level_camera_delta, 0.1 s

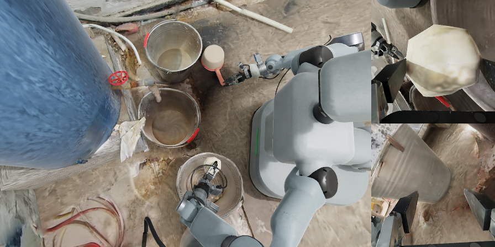R 229 1284 556, -90 35 -27, 9 74 67, 62. L 128 1145 66, 35 69 63, -42 72 -55, 84. Camera 1516, 0 97 24, 100 0 0

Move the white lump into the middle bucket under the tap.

R492484484504490507509 L497476523511498498460
